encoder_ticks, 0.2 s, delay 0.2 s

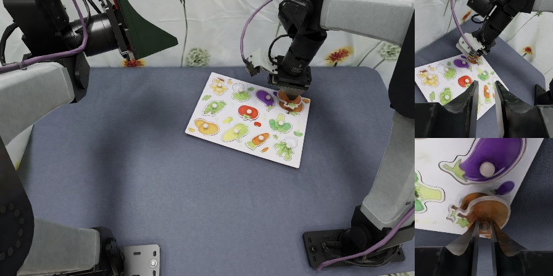R joints 10 119 91 -60 -5 -69, 384 -201 40, 1 9 -100, 98 -18 -1, 13. L joints 5 87 50 37 72 -33, 358 108 253, 37 -93 0, -78 -32 54, 18. Camera -25 77 565, 48 -7 -88, -8 -100 4
2166,3407,3084,1362,1989,1258,13,2099,3043,2620,2470,2872,1675,18

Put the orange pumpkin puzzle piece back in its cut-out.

2163,3411,3077,1333,1985,1258,0,2099,3043,2620,2469,2872,1675,19
